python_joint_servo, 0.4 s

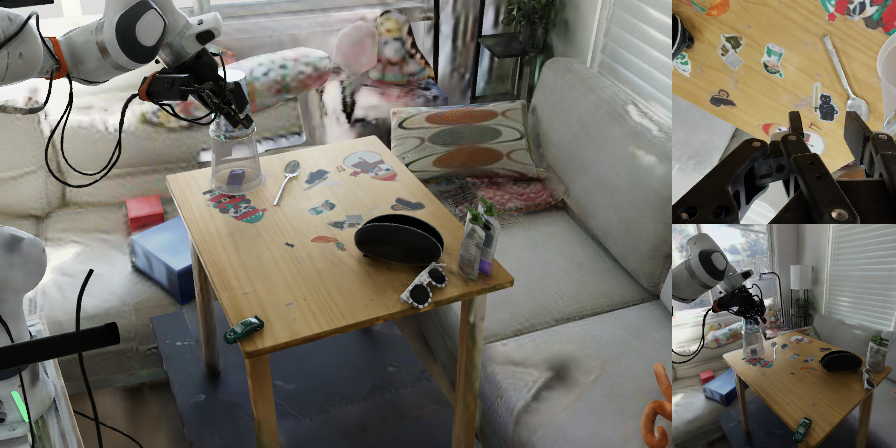R joints 49 -31 -27 -134 -41 127 19, 512 102 200, 52 -12 -85, -31 90 -32, 36. Camera 71 -1202 875, 37 75 -56, 90 -44 0
arm.servo_j([0.860, -0.546, -0.471, -2.338, -0.720, 2.216, 0.330])
arm.gripper.move(0.036)

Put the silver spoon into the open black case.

arm.servo_j([1.193, -0.231, -0.990, -2.115, -0.117, 2.279, -0.552])
